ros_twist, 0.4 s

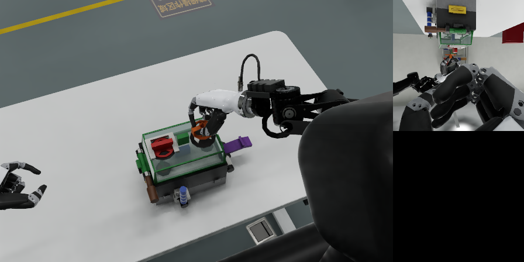R 455 -28 201, -5 81 -59, 99 9 4, 10, tips -67 118 184, -76 156 203, -73 119 151, -92 124 140, -112 129 130. L 439 322 244, 14 -95 -27, 99 15 0, 31, tips 49 113 185, 52 180 196, 53 126 143, 74 131 135, 94 134 126. Camera -26 173 968, 51 -22 -83, -39 -92 0

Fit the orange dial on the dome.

right_twist: {linear: {x: -0.002, y: 0.002, z: -0.003}, angular: {x: 0.00, y: 0.00, z: 0.00}}
right_gripper: {position: 0.000}
right_thumb: {thumb_x: 0.000, thumb_y: 0.000, thumb_z: 0.000}
right_index: {index_x: 0.000, index_y: 0.000, index_z: 0.000}
right_middle: {middle_x: 0.000, middle_y: 0.000, middle_z: 0.000}
right_ring: {ring_x: 0.000, ring_y: 0.000, ring_z: 0.000}
right_little: {little_x: 0.000, little_y: 0.000, little_z: 0.000}
left_twist: {linear: {x: 0.000, y: 0.000, z: 0.000}, angular: {x: 0.00, y: 0.00, z: 0.00}}
left_gripper: {position: 0.035}
left_thumb: {thumb_x: 0.000, thumb_y: 0.000, thumb_z: 0.000}
left_index: {index_x: 0.000, index_y: 0.000, index_z: 0.000}
left_middle: {middle_x: 0.000, middle_y: 0.000, middle_z: 0.000}
left_ring: {ring_x: 0.000, ring_y: 0.000, ring_z: 0.000}
left_little: {little_x: 0.000, little_y: 0.000, little_z: 0.000}
